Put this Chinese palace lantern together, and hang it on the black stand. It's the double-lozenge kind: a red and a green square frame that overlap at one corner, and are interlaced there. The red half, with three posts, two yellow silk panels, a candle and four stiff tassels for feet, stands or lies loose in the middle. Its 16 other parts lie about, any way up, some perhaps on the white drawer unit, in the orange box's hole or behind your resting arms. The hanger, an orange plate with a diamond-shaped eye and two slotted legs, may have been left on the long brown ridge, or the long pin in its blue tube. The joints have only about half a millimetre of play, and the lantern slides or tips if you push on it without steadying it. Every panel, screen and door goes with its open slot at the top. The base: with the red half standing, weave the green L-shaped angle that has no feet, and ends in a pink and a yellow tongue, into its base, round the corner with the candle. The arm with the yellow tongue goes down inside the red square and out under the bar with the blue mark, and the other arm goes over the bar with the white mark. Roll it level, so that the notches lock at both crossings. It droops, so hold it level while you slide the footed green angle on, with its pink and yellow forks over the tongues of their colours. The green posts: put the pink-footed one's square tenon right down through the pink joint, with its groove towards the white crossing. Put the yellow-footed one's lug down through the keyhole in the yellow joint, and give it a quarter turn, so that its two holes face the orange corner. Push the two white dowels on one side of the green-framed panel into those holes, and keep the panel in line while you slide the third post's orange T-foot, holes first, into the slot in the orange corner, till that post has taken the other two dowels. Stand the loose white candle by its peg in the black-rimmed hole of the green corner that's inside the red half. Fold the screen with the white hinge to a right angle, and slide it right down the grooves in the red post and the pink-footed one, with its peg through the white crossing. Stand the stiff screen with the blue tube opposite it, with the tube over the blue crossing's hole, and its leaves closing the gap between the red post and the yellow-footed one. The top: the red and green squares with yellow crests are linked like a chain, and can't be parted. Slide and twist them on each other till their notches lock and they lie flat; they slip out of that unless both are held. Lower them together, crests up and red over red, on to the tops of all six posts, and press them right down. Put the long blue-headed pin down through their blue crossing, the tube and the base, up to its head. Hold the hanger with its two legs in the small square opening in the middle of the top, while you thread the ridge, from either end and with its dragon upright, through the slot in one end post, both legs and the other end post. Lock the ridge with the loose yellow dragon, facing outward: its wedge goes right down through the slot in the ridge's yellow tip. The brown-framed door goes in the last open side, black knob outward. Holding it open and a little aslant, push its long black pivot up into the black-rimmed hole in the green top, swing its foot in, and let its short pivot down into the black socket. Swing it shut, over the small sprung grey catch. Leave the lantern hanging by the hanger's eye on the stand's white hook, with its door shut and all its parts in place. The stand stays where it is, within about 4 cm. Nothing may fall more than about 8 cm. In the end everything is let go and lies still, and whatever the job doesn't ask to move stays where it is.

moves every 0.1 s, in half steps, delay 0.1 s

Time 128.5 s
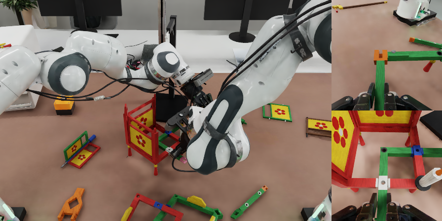C536 R508690437462585536567498575016e582549386 L548680476560565454444493418016e423601430

L466528498512524498490
L464520500510520498490
L470514498506516498490
L470510498502512500490
L470504498500510500490
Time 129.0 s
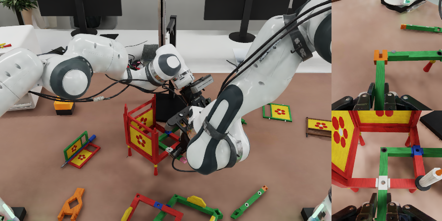C536 R508690437462585536567498575016e582549386 L545685475554569453435499424016e424602430

L468502500500508500490
L464500500500508498490
L462498500500508498490
L466496500500506498490
L472494500
